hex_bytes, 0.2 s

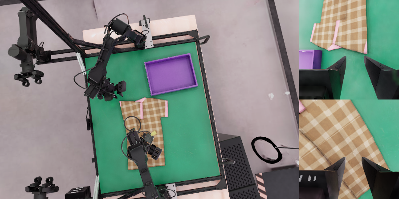R -21 1150 -121, 25 96 11, 86 -17 -49, 32. L -195 1127 159, 43 82 -37, -90 37 -23, 36. Camera 1214, -1 99 12, 100 1 0

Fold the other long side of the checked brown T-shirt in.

87680B82181A7F777B9688028037FA8547D871789D
